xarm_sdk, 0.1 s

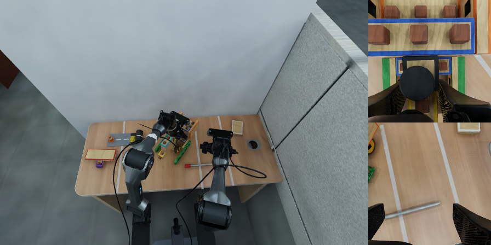R 240 -217 154, 35 -8 -93, -22 -98 0, 89. L 368 -22 95, 17 -16 -97, -58 -81 4, 42. Camera -173 -37 1026, 56 -3 -83, -4 -100 0
right.set_servo_cartesian([239.7, -217.1, 154.1, 180.0, -21.1, -12.5])
right.set_gripper_position(759)
left.set_servo_cartesian([367.8, -22.0, 94.8, 177.9, -13.5, -34.9])
left.set_gripper_position(359)

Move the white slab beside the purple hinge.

right.set_servo_cartesian([288.7, -263.7, 135.3, 179.8, -20.4, -11.9])
right.set_gripper_position(850)
left.set_servo_cartesian([368.4, -20.9, 105.4, 178.2, -14.7, -35.3])
left.set_gripper_position(365)
